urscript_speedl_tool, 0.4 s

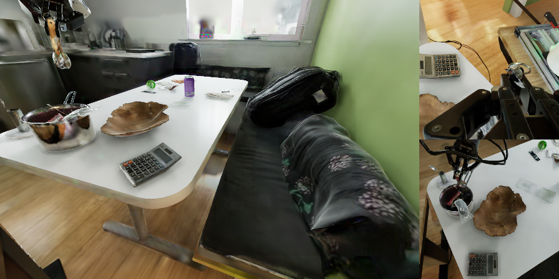R -399 -15 510, 31 57 -76, -86 -18 -48, 16. Camera 314, 1 50 86, 100 -3 0

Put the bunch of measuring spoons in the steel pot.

speedl(in_tool([-0.058, 0.093, 0.058, -0.12, 0.24, 0.29]), a=5)
rq_move(255)
